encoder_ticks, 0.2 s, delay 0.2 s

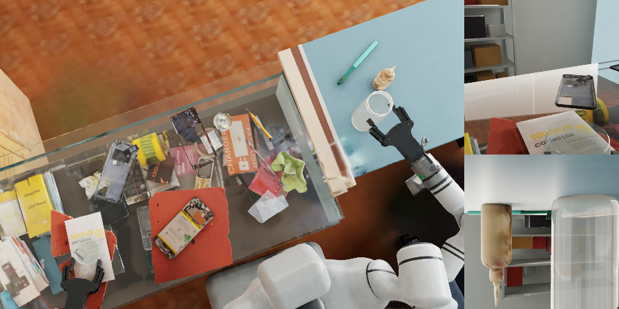R joints -27 119 -47 -102 -67 -71 -80, 336 -356 116, 96 28 0, -28 96 -5, 61. L joints 18 -94 35 61 76 99 -88, 257 451 19, 85 -40 -34, -42 -91 0, 62. Camera 157 100 1252, 19 -7 -98, -35 -94 0
1742,3399,1511,883,1284,1245,1136,61,2252,979,2441,2740,2914,3171,1044,62

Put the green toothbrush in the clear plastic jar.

1680,3366,1472,879,1330,1259,1116,62,2300,1040,2401,2725,2864,3235,1016,62
